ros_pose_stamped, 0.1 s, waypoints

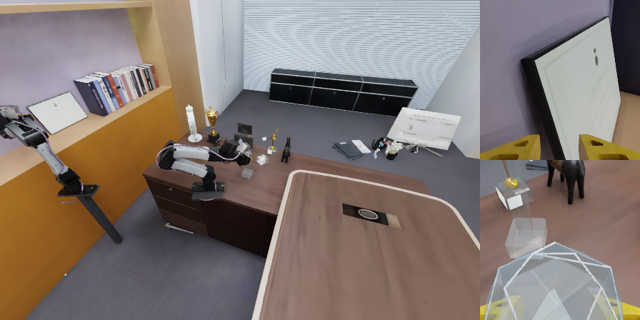R 110 -648 151, 47 -77 -43, -85 -52 0, 38. L 326 734 347, 100 7 0, 7 -100 -1, 22. Camera -829 -583 908, 77 -1 -64, -2 -100 -1
right_pose: {position: {x: 0.1096, y: -0.6485, z: 0.1512}, orientation: {x: 0.738, y: -0.411, z: 0.467, w: 0.262}}
right_gripper: {position: 0.0379}
left_pose: {position: {x: 0.3259, y: 0.7337, z: 0.3471}, orientation: {x: -0.706, y: -0.022, z: -0.707, w: 0.026}}
left_gripper: {position: 0.0215}

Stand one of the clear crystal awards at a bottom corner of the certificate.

right_pose: {position: {x: 0.1099, y: -0.6442, z: 0.1630}, orientation: {x: 0.737, y: -0.411, z: 0.466, w: 0.266}}
right_gripper: {position: 0.0316}
left_pose: {position: {x: 0.3210, y: 0.7220, z: 0.3462}, orientation: {x: -0.707, y: -0.023, z: -0.706, w: 0.023}}
left_gripper: {position: 0.0318}
